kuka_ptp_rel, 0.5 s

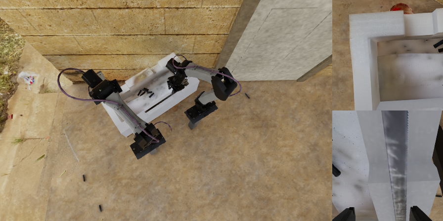R joints 16 72 42 -53 -20 108, 187 -96 542, 2 36 -93, -100 1 -2, 35. L joints 12 75 91 -79 7 12, 276 251 759, 47 -1 -88, -2 -100 1, 90. Camera -211 201 1585, 27 -17 -95, -54 -84 0

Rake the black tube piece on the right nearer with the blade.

R: PTP_REL {A1 -12.49, A2 0.34, A3 2.31, A4 -7.37, A5 -0.71, A6 -13.76}
R: GRIP(35.4)
